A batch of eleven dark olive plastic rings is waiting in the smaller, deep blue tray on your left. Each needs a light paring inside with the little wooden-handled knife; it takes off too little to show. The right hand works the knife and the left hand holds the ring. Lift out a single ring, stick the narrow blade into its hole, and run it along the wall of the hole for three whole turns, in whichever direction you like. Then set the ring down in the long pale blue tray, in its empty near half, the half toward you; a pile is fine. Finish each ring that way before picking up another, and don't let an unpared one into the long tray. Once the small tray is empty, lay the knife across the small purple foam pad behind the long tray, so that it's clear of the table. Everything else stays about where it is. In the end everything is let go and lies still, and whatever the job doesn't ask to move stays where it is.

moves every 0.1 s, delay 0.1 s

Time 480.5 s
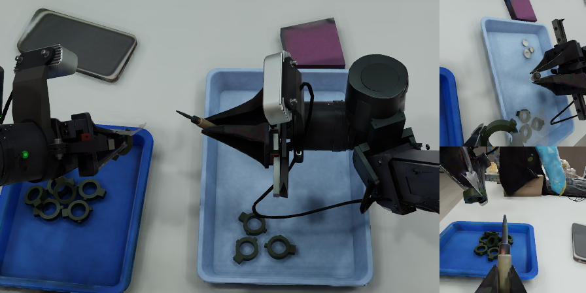C563 R491687350400504506506502600010 L472679344564563543576441473026

R522502501497503500491 L520508498503502508490
R522502501497503500491 L520508498503502508490
R526502502497504500491 L526509497503503510490
R533502504497505500491 L533512493503504512490
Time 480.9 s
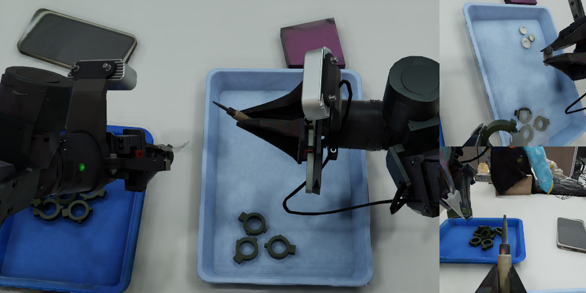C563 R501686352401503511512501599010 L482684342558570542581451468026

R523503503497504500491 L521509495502503508490
R522503502497503500491 L519510496502502508490
R525502502497504500491 L525511496502503510490
R533502504497506500491 L532513493502504512490
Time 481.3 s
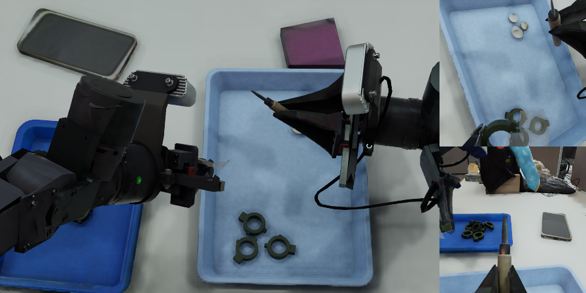C563 R511686355402503518518501598010 L493688339552575540585462462026

R523503503497504500491 L521509494502503509490
R522503502496503501491 L518510496502502509490
R526503502496504501491 L525512496502503510490
R534503505496506501491 L530516494503503512490
